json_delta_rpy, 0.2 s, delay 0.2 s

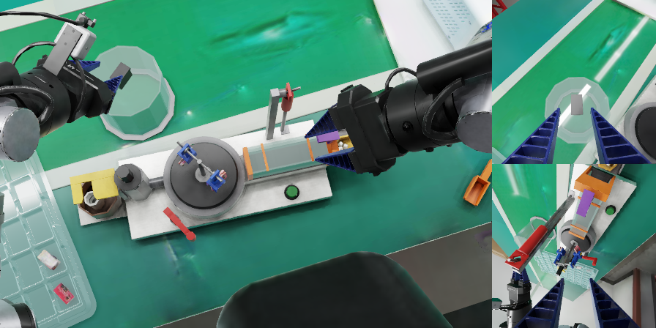R 324 -144 259, 21 55 -81, -92 -17 -35, 36. L 555 129 199, 46 -54 -71, -76 -64 -1, 43. Camera 138 21 1119, 22 -7 -97, -29 -96 0

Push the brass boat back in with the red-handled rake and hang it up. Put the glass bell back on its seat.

{"right": {"position": {"x": 20.5, "y": -5.9, "z": -1.9}, "rotation": {"roll": 9.6, "pitch": 5.7, "yaw": -6.0}}, "left": {"position": {"x": 0.5, "y": 0.5, "z": 1.9}, "rotation": {"roll": 0.1, "pitch": -0.5, "yaw": -0.3}, "grip": 0.41}}
